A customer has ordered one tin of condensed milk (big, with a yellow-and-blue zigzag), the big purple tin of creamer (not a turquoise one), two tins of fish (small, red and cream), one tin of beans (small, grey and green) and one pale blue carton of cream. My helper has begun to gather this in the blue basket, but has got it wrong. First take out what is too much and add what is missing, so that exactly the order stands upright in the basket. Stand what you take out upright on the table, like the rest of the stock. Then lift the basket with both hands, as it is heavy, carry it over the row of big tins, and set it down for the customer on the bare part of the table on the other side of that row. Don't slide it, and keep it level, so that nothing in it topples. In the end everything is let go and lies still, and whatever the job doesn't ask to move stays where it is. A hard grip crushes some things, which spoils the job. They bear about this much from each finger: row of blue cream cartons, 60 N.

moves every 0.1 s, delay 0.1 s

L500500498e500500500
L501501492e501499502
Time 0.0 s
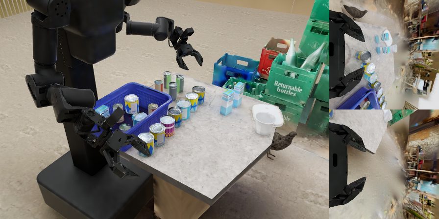C535 R488669401579556474469499405095e385632483 L543676593546558433418498443095e431616628

L503503483e501498504
L502504473501500500500e502497506
L499505465e501495507
L494507458501500500500e501494508
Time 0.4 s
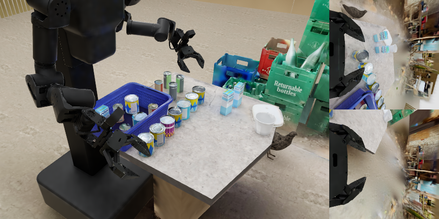C535 R488669401579556474469499405095e385632483 L545677586547559434419499441095e432616630

L488509455502500501500e502493510
L480510450502500502500e502492511
L473511449502500503500e503492511
L463512449503501504500e503491511
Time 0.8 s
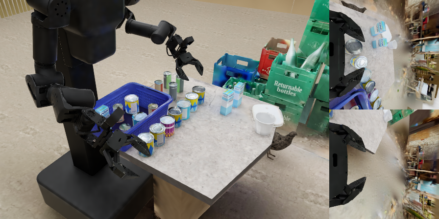C535 R488669401579556474469499405095e385632483 L541681568548561437421500439095e433613633

L456512453504501504500e503490512
L448510456504501505500e502490512
L442509462504501506500e502489511
L438505467505501506500e502489511
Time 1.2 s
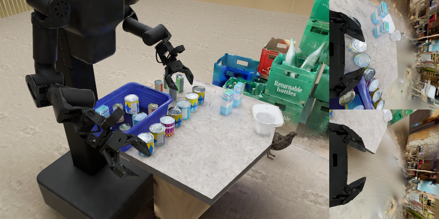C535 R488669401579556474469499405095e385632483 L525686551546568442422500438095e434609638

L437503475505501506500e502489511
L437500480505502505500e502489510
L440499487506502505500e502489510
L444496490505503505500e502491508
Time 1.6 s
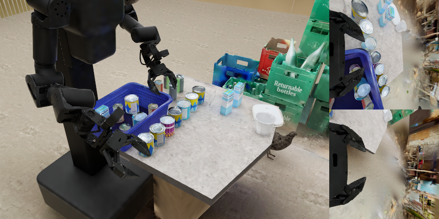C535 R488669401579556474469499405095e385632483 L502687543542575449422501438095e435605642

L453494494504503504500e501491507
L461494498503502504500e501492506
L471495499502501503500e501494505
L483497500e501497503
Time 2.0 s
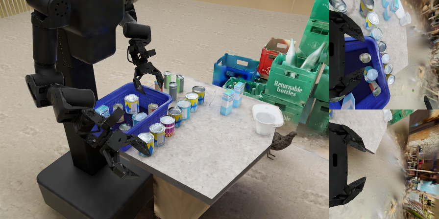C535 R488669401579556474469499405095e385632483 L485685541537580452420500439095e435602644

L492499500e500499501
L497500500
hold
hold
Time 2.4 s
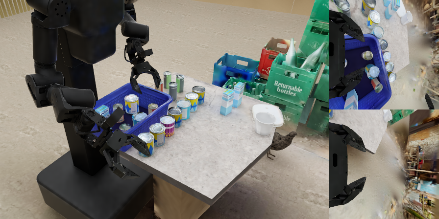C535 R488669401579556474469499405095e385632483 L482684541536580452420500440095e435602645

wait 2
L503508495501500500474
L506517490501500500474
L509522488500500500478
L508523489500500500488
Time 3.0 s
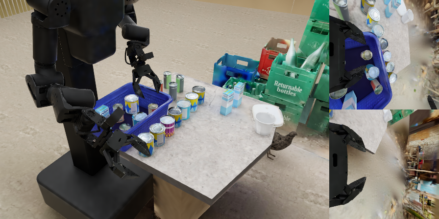C535 R488669401579556474469499405095e385632483 L483689539535581453420500440076e436605642

L507524491
L505525491
L504524494
L503520496
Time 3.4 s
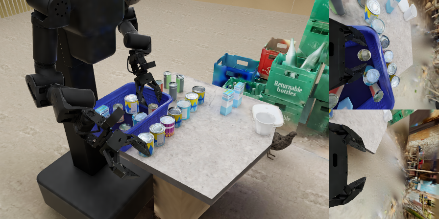C535 R488669401579556474469499405095e385632483 L486698536535581453420500440069e438611638

L502516497
L501510498
L500508499
L500508499
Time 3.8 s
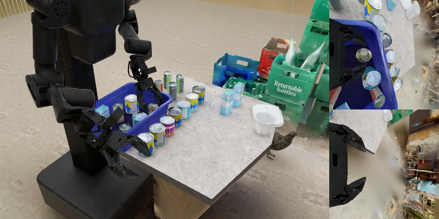C535 R488669401579556474469499405095e385632483 L486704535535581453420500440069e439613636

L500509499
L501507499
L501506499
L500506499
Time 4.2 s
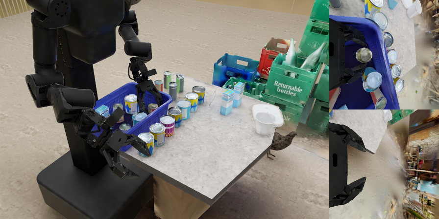C535 R488669401579556474469499405095e385632483 L486707535535581453420500440069e439614635

L500506498
L500505499
L500503499
hold
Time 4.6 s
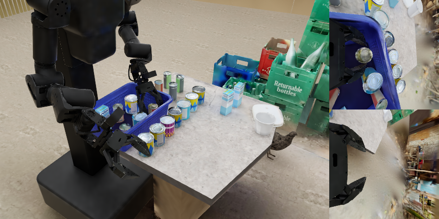C535 R488669401579556474469499405095e385632483 L486709535535581453420500440069e439615634

hold
hold
hold
L500500499500500500460
L500500499500500500460
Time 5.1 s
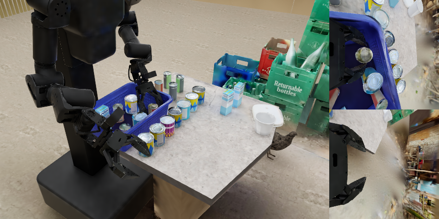C535 R488669401579556474469499405095e385632483 L486709534535581453420500440066e439615634

L500500500500500500460
L500500501500500500460
L500500501500500500460
L500500500500500500460
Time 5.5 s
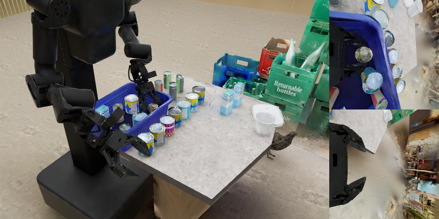C535 R488669401579556474469499405095e385632483 L486709534535581453420500440049e439615634

L500487500
L501475501
L504460500497500498490
L505453502495501496490
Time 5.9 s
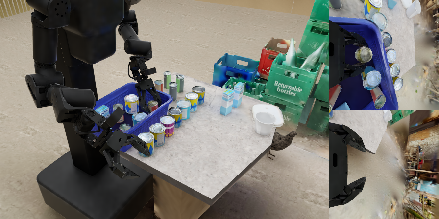C535 R488669401579556474469499405095e385632483 L486702534535581453420500440049e439612637

L505450506494502495490
L507449509492502494490
L511452515493505495490
L513456522495507496490
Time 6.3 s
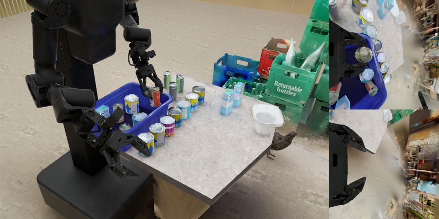C535 R488669401579556474469499405095e385632483 L489683537539573444418500443049e439602646

L511474515497504497490
L503492506
hold
hold
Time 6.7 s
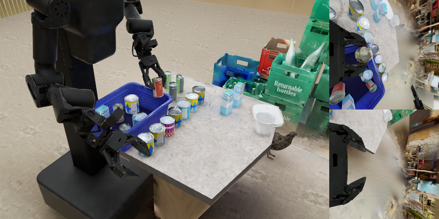C535 R488669401579556474469499405095e385632483 L492674541538570440415500447049e443591654

hold
L508491509499505500490
L515484519499510500490
L523487528501512498490
L522493529501513498490
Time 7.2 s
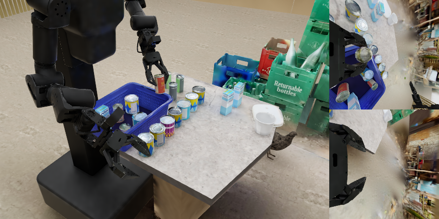C535 R488669401579556474469499405095e385632483 L495670545532569435411499455049e446584657

L523502531501514499490
L523507532502514499490
L523514530503512499490
L521519527502510499490
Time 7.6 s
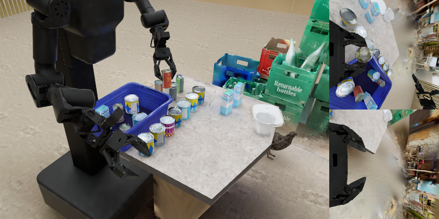C535 R488669401579556474469499405095e385632483 L503671556518569430403499474049e453575660

L519525522503507500490
L517529519505506500490
L512531512506505500490
L509533510506503500490
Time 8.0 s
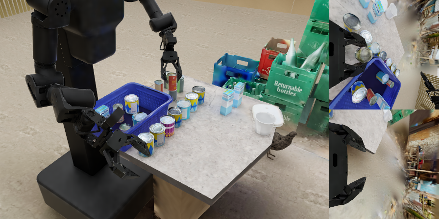C535 R488669401579556474469499405095e385632483 L509681565510573432401500485049e462577660

L507534507506502501490
L506535505507502501490
L505531502505501500490
L503526500503500500490
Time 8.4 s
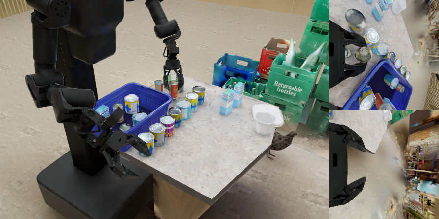C535 R488669401579556474469499405095e385632483 L511695568507579439401499488049e471582658

L502522500502500500490
L503512499
L503509499
L502510499
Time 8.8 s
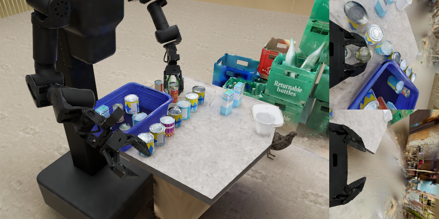C535 R488669401579556474469499405095e385632483 L511702569507580441401499488049e473587655

L501511500
L501509499
L501507499
L501506499
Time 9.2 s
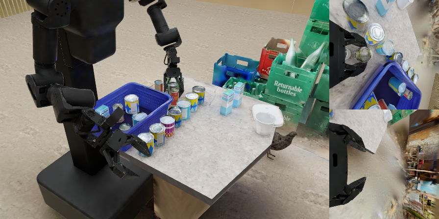C535 R488669401579556474469499405095e385632483 L512706569507580441401500488049e473590654

L501506499
L501506499
L500505499
L500503499
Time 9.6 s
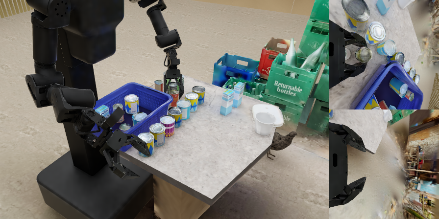C535 R488669401579556474469499405095e385632483 L512709569507580441401500488049e473592653

hold
hold
hold
hold
L500500500501500500520
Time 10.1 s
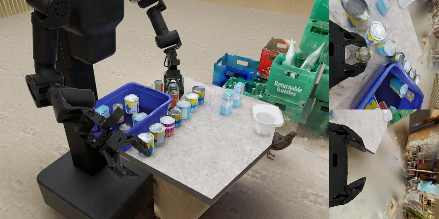C535 R488669401579556474469499405095e385632483 L512709569507580441401500488049e472592653

L500500500501500500520
L500500500500500500518
L501500501500500500509
hold
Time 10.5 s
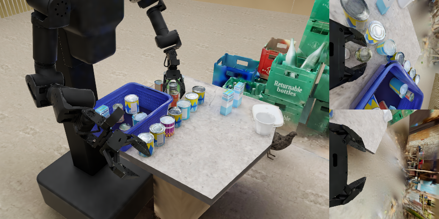C535 R488669401579556474469499405095e385632483 L512709568507580441401500488067e473592653

hold
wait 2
L500485500
L500469500
L499457498
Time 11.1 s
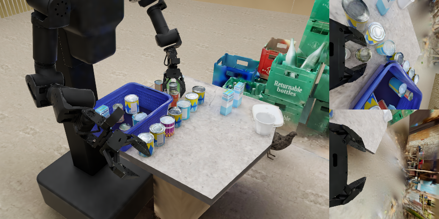C535 R488669401579556474469499405095e385632483 L512705568507581441401499488068e473589654

L496453499
L492452495
L490452493
L484454486
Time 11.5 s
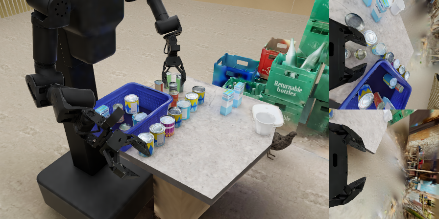C535 R488669401579556474469499405095e385632483 L511687567507581441401500488068e471577659

L482457481
L478461475
L477464472
L486478482
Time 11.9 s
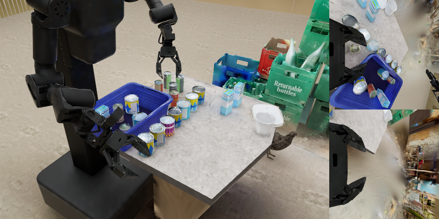C535 R488669401579556474469499405095e385632483 L503671559507581442401499488068e465573660

L497491492
hold
hold
hold
